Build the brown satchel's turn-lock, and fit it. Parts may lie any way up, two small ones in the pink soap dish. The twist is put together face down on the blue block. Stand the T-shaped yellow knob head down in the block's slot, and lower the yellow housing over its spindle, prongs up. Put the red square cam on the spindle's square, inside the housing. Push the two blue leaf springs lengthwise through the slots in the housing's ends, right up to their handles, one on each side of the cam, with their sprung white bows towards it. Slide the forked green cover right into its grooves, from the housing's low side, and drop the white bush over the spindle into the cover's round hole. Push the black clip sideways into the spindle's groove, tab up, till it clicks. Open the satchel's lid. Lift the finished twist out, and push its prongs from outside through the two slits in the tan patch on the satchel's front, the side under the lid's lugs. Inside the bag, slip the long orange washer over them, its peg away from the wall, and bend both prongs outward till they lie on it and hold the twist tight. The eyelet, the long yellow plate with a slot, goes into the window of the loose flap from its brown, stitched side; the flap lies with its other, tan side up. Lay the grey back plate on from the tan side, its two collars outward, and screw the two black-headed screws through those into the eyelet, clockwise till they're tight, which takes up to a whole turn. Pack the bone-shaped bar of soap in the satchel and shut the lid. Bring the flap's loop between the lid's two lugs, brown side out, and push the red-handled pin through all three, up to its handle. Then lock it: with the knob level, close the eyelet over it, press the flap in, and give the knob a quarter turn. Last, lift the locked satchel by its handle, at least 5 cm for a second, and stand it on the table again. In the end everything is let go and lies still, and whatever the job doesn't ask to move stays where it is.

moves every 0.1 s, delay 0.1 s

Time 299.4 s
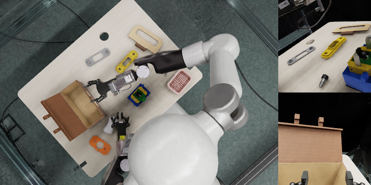C586 R450802270408512462460479590063e581760310 L481842249490535593595531499014e461765137

R532514518497502500500e526499495 L497484526504499497540
R532514518496502500500e525499494 L495478535505499497540
R520510512497502500500 L496485523503499498524
R520510513498501500500 L496485522503499498512
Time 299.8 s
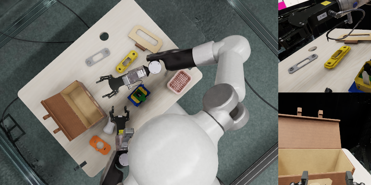C586 R462807276408510463462484591063e590759309 L480837258490532594596528501060e461767140

R525509515497501501500 L496484527504499497500
R531515520497502500500 L494478534505499497500
R520510512 L496485522503500498500
R521510511498501500500 L495485522503500498500
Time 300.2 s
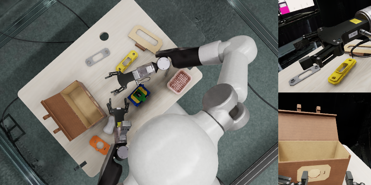C586 R471810281407507464463487592063e595758308 L479831267490528596597524503068e461769143

R526509513497501501500 L494483527503500496500
R532515518497502500500 L492477534504500496500
R520510512 L494485522
R521510512498501500500 L494485521501500498500
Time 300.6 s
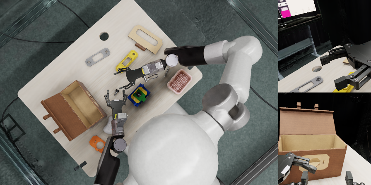C586 R480813286406504465465490593063e599756308 L477824277491525596598519504068e460771148

R526509514497501501500 L493483526501500496500
R532515518497502500500 L490476533503501495500
R520510511e508503493 L494485522502501497500
R520510511498501500500e508504492 L494484522500501497500e501505510
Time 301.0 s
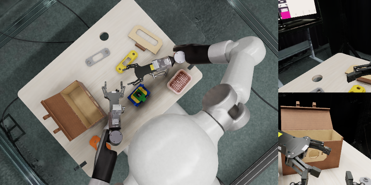C586 R490817291406501466466493594063e602756307 L474819287493524597599514503068e459773153

R526510514497502501500 L496482526499502495500e500505514
R531514517497502501500 L493475533501502495500
R520509511 L495484522501501497500
R520510511498501500500 L500484521499502496500
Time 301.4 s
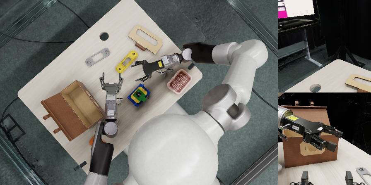C586 R500820296405499468468496595063e604757304 L473812296497525597600507501068e459774158

R525509513497501501500e506507490 L506483525496504494500
R532515516497501500500e507510486 L507473532497505493500
R520509511 L504481521499503496500
R514508510499502495500 L511484517497505496500
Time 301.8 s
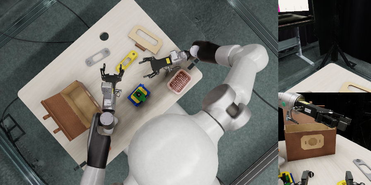C586 R509824301405496469469500595063e606759302 L475806306504530595600499496068e457776166

R513505514498502491500 L522486518492508494500
R516505516498501490500 L521480521494508495500
R517506516497501490500e515487500 L525484514493509496500
R519507518497502488500e515486500 L532491507489510497500
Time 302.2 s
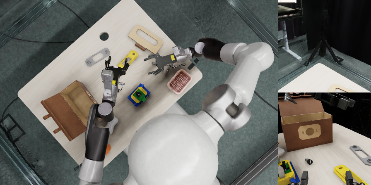C586 R515827306405507470471507595063e610755302 L483802312516539591599491486068e456776174

R515505514498502491500 L525492505492508499500
R507501507500501497500 L526495500493508500500
R501498502 L531502493489510501500
L525499495492508500500
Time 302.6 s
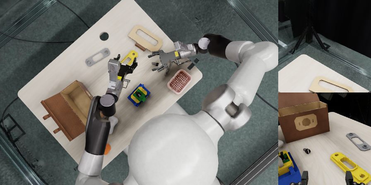C586 R519829310405515471473512596063e613752303 L494802312528551581596486476068e455775182

L520500492492508502500
L523508484487510505500
L523509480486512506500
L518510477487511507500
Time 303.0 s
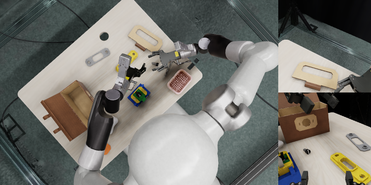C586 R519829310405515471473511596063e613752303 L503805306535565567593485466068e454774189

L512513474487511509500
L511514472487511510500
L506515471488510511500
L502516470488510512500
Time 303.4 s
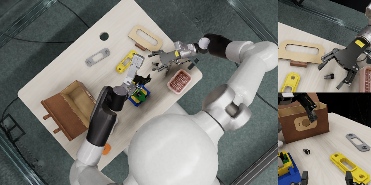C586 R519828310405515472473511596063e613752303 L509811295536581547588487455068e451770196

L493517469488510514500
L490517470488509514500
Re502503496 L486517470488509514500
Re502503495 L484516471489509514500e485458528
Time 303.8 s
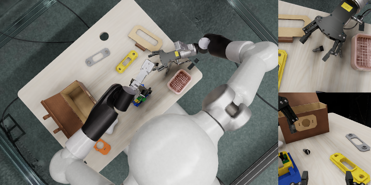C586 R519828310405515472473511596063e613752302 L509818281527593526583491445068e440756206

R500501498 L488509484494505509500
R500501497 L485507486495505509500
R499501498 L484509481493505509500e495476515
L483509481493505509500e496473516
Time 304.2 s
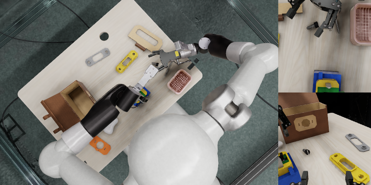C586 R519828310405515472473511596063e614752301 L505823272516598513579495439068e436745213

L488504492497503506500
L490503493498502505500
L491504491497502505500e499482511
L491504490496503504500e500477514
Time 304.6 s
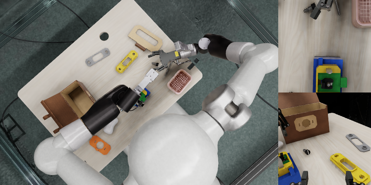C586 R519828310405515472473511596063e614752301 L500825266508599507577498436068e435739217

L490502494498503504500
L492502495498501504500
L495502494498501503500e503482512
L495502495498502503500e503476514
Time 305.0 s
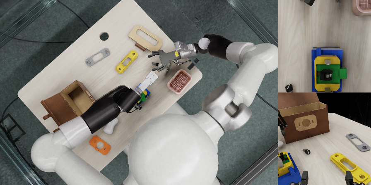C586 R519829310405515472473511596063e614753301 L498827263504600502575499434068e436733221

L492501497499502504500
L494502496499501503500
L496501497e503488507
Le502488506
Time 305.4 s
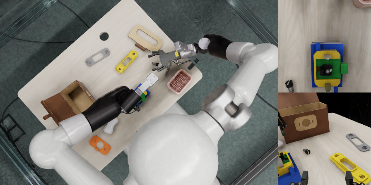C586 R519829310405515472473511596063e614753301 L496828261500600500574500433068e437728224

L498499501
hold
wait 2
L506508507
L512517513
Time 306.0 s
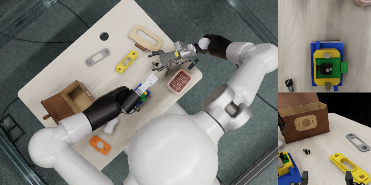C586 R519829310405515472473511596063e614753301 L496828262499600500574501433068e438725226

L515520512e521505519
L512518510e519501517
L506513509
L503512505
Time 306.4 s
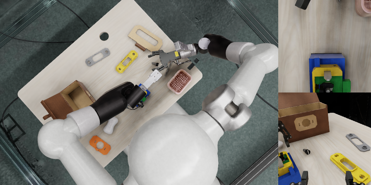C586 R519829310405515472473511596063e614753301 L500835267500600500574501433068e444728231

L503512501
L502510501
L502507501
L501507500
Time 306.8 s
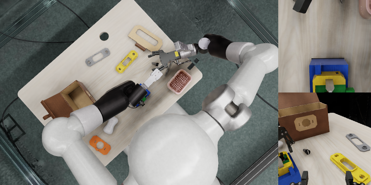C586 R519829310405515472473511596063e614753301 L501839268499600500574501433068e446730233

L501507499
L501508499
L501508499
L500505499
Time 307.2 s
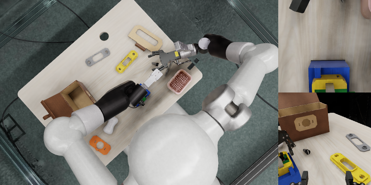C586 R519829310405515472473511596063e614753301 L501842268499600500574501433068e447731233

L500502499499500500460
L500501500499500500460
L500500500500500500460
L500500500500500500460
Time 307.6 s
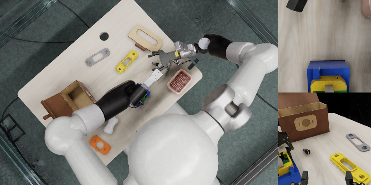C586 R519829310405515472473511596063e614753301 L501842268500600500574500433055e448732233

L500501500500500500460
L500501500500500500460
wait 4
R497497494502499504500 L500485500
R494494488503498508500 L500470500
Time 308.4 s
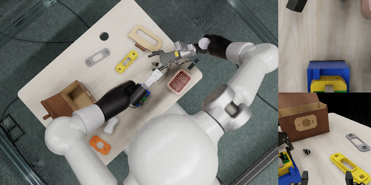C586 R519828310405514471473510596063e614753301 L501842268499600500574500433055e447731233

R494495488502498507500 L500469501
R495495485503498508500 L499475505498496496490
R493493483504498511500 L498478508496491492490
R495497487502498507500e498514488 L496484513496487490490
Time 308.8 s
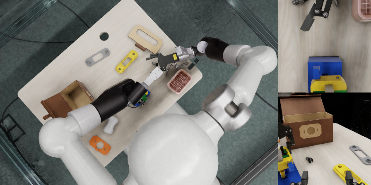C586 R516825305405504469469502595063e612756300 L502831268504600497576495435055e444726232

R498500495e502508490 L496491513495486489490e492490496
L497494513494485488490e495491497
R502501499 L494494514494486489490
L495495513494486489490
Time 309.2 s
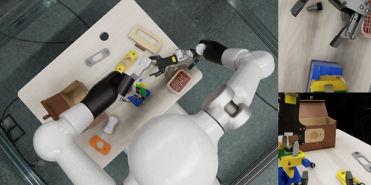C586 R515825303405500468468499595063e612760297 L502827272521597491585477452055e441723230

L497495512495486488490
Re504504492 L499495512495486487490
Re504505491 L498495512495485487490e495500495
L498495512496486487490e495499495
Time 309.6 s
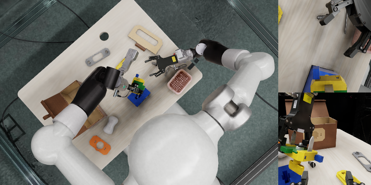C586 R516825303405501468468499595063e612760296 L502825277540591490586459471055e439726227

L495496512498487488490
L496496512498486487490
L498495511498486486490
L498495512499486485490
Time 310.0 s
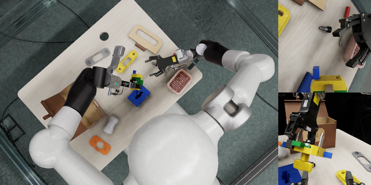C586 R516825303405500468468500595063e613761294 L501823282558582496581442488055e437728224

Re503504492 L499495512500486485490
Re503505491 L498496511500486486490e494509488
L498495511500486486490e494508489
L497496509500487487490
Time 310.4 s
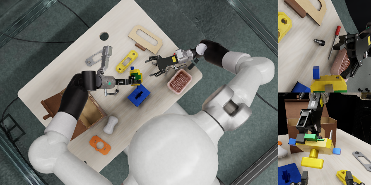C586 R516825302405501468468500595063e613762292 L501821287573568509568427503055e434732219

L498497507500489489490
L498497507500491491490
L499496508501492491490
L499496508501491490490
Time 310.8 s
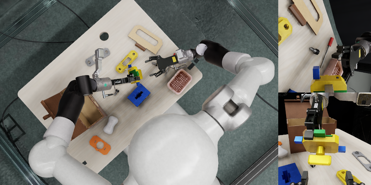C586 R516825302405501468468500595063e613762292 L501820290580557519556418511055e433736215

Re502504493 L498496508500491490490
Re502504492 L498498504500494494490
L499499502500497498490
L500498501
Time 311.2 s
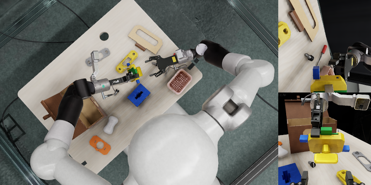C586 R516825302405501468468500595063e614763290 L500819292583549527547413515055e433740213

L500498501
L500498501
L499498501
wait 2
R490497497
R483495494500500501500
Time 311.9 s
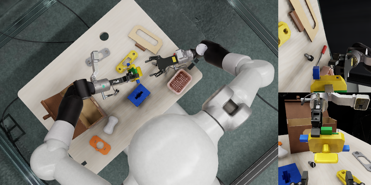C586 R515825302405501468468500595063e613763290 L500819292583549528546413516055e433740212

R483494494499500502500
R486497496
R487498497
R488498497e497507494
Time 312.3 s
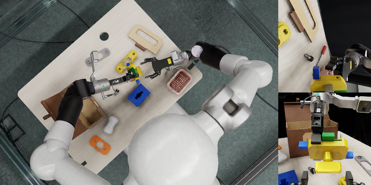C586 R509824300405499468468500595063e612765290 L500819292583549528546413516055e433740212

R492498498e497506493
R494499499
R494500498
R492500499
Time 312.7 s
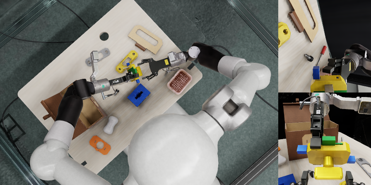C586 R506823298405499468468500595063e612766288 L500819292583549528546413516055e433740212

R492499499
R494499500
R497499500500501501460
R498499501500501501460
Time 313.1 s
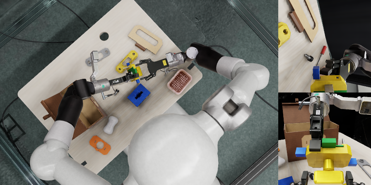C586 R504823298405499468468500595058e611767288 L500819292583549528546413516055e433740212

R499500501500500500460
R500500500500500500460
R500500500500500500460
R500500500500500500460
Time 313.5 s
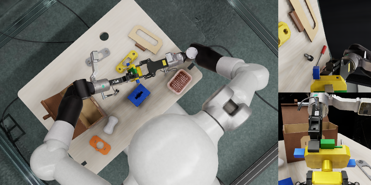C586 R504823298405499468468500595048e611767288 L500819292583549528546413516055e433740212

hold
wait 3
L500500500500500500514
L500500500500500500514
L501500500500500500512
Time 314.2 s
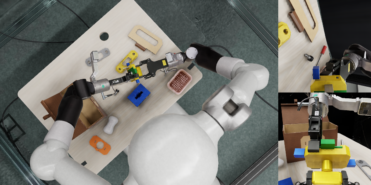C586 R504823298405499468468500595048e611767288 L500819292583548528546412516060e433740212

hold
hold
L500502499
L500502499
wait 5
L488494495
L477487492
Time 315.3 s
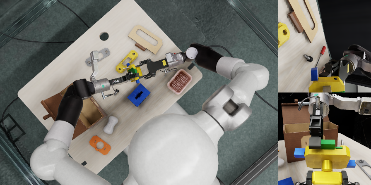C586 R504823298405499468468500595048e611767288 L500818292583548528546412516067e432739211

L470485485501499503500
L472488478502498507500
L474490475502497508500
R490504495502497497490 L476489474502497508500
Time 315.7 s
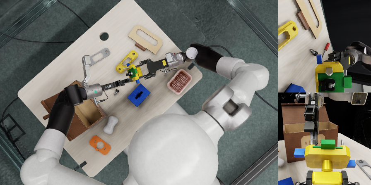C586 R504823298405499468468500595048e610767288 L490814285580553529551415515067e426733203

R479507491504495493490 L477490472502496509500e484486457
R473505488505494493490 L477491471503496510500e487487453
R483501492503496496490 L486493482502497505500
R483503492502496496490 L486492482502498505500
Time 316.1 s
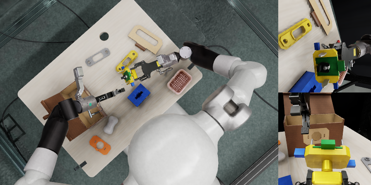C586 R497826295408509463463498593048e608768290 L482811274571562534560422515067e420727187

R478507489503495493490 L481492477502497508500
R472505487504494493490 L476491471502496510500
R481501492503496496490 L486494482502497506500
R482502492503496496490 L486493482502497506500
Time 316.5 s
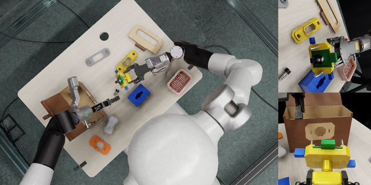C586 R489829291411519457456498590048e604768292 L476809265563568538568428516067e419722174

R478507489503495493490 L482493475502497509500
R472505486504494493490 L477491471503496510500
R481501491503496497490 L486493483502498506500
R479502490503495496490 L494496494
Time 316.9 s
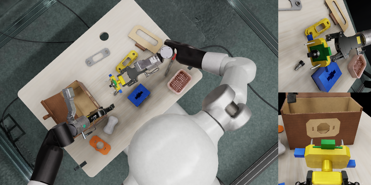C586 R482831288417529453450498587048e599770294 L469807256553573542575436517067e420719162

R476507488504494492490 Le501504496
R473504488504494493490 Le501504496
R483500492502496497490
R487501493501497497490
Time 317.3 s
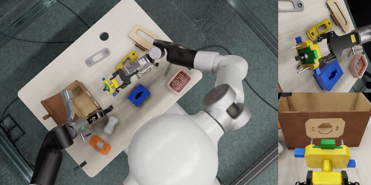C586 R474834284423538449445498583048e591771296 L468806255553574542576437516067e420719160

R489505493502497496490
R487503493502496497490
R489503494501497497490
R491502495501498497490e490504497
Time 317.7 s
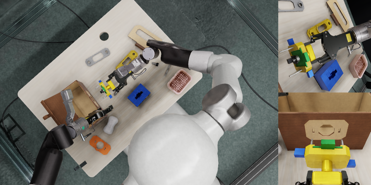C586 R469835282427543447441499581048e586772297 L468806255553574542576437516067e420719160

R493502495501498498490
R492501495501498498490
R493503495501498498490
R492501495501498498490
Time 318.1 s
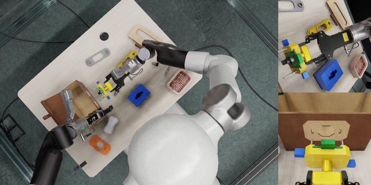C586 R466836281430547447439500580048e583773296 L468806255553574542576437516067e420719160

R496501496
R498500498
R500501498
R500501498
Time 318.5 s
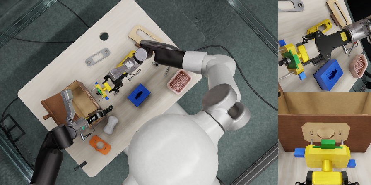C586 R465836280431548446438500579048e581773297 L468806255553574542576437516067e420719160

R500500498
R500500498
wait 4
R498500497
R496499496500500501490
R494498495
R494499496501499501490
R497499497
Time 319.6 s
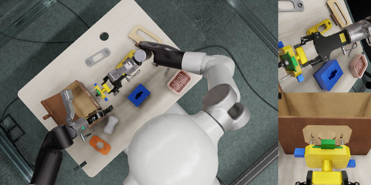C586 R464836279431548446438500578048e580773296 L468806255553574542576437516067e420719160

hold
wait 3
R499501501
R499502501
hold
